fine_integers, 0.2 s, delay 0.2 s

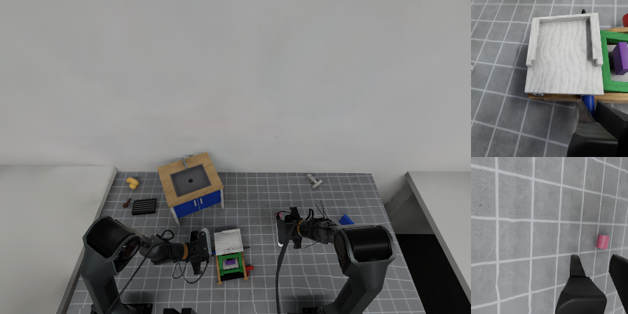R 315 -218 60, 42 25 -87, 89 6 45, 34. L 217 67 42, 22 -58 -78, -97 -16 -16, 13. Camera -78 -27 965, 63 1 -78, 1 -100 0
31462,-21819,6044,19266,21690,7216,3435,21727,6727,4161,20158,-18129,8452,1257

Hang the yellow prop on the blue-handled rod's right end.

32412,-28050,6491,19497,19972,4540,3382,21725,6728,4161,20157,-18129,8452,0
